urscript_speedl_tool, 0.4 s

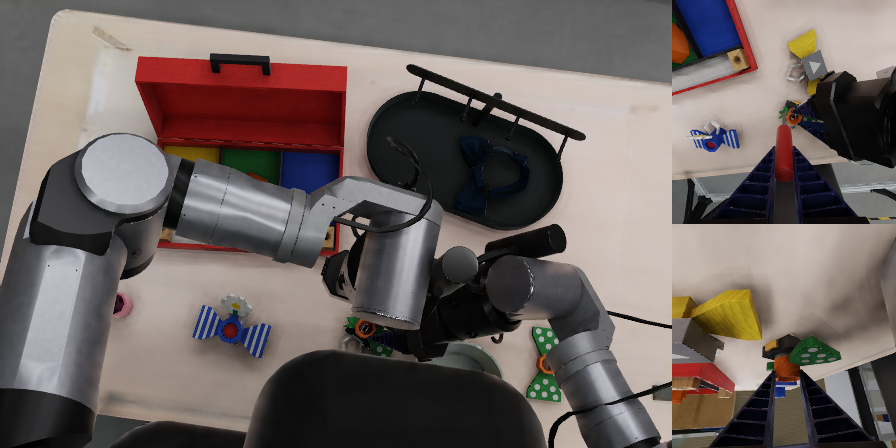R 52 1182 74, -61 79 -9, 15 0 -99, 26. L 38 1057 102, -6 100 0, 95 5 -31, 18. Camera 1222, 0 98 18, 100 0 0

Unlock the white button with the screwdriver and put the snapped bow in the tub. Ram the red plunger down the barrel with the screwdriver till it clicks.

speedl(in_tool([0.000, 0.000, 0.000, 0.00, 0.00, 0.00]), a=5) # right
rq_move(255) # right
speedl(in_tool([-0.032, 0.029, -0.005, 0.01, -0.01, -0.62]), a=5) # left
rq_move(255) # left
